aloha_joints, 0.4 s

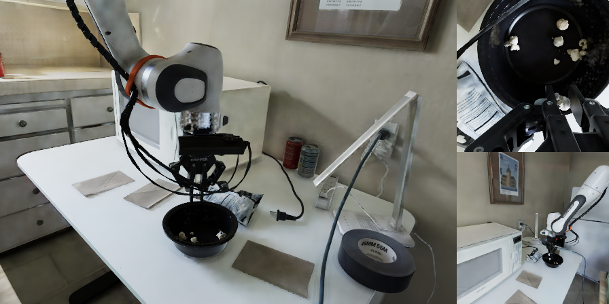R joints -30 12 21 -139 -10 150 -60, 479 -73 107, -1 -1 -100, -85 53 1, 21. Camera 60 -517 471, 71 60 -37, 67 -74 8
[-0.527, 0.206, 0.363, -2.434, -0.177, 2.621, -1.045, 0.24]

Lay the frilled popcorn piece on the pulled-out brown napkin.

[-0.528, 0.216, 0.364, -2.425, -0.175, 2.625, -1.049, 0.23]
